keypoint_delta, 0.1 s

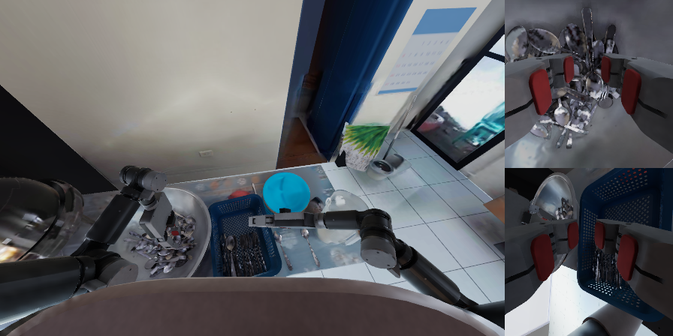R 5 680 273, -73 64 24, 69 70 19, 30. L -361 828 248, 3 99 -16, 5 -17 -98, 47. Base. Head 0 50. Camera 936, 0 77 63, 100 0 0

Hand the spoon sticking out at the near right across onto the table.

R500500500497497499504504501 L500504500501500503500499494 B500500500
